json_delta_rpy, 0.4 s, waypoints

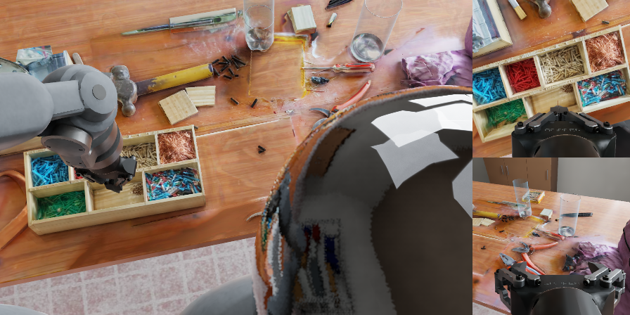R 309 -339 154, 79 23 -57, 29 -96 1, 102. L 354 206 75, 0 0 -100, -30 -95 0, 1. Camera -18 79 1009, 38 -8 -92, -20 -98 0

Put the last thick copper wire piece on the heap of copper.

{"left": {"position": {"x": 17.2, "y": -26.7, "z": 13.0}, "rotation": {"roll": -0.1, "pitch": 0.0, "yaw": -0.2}, "grip": 0.00}}
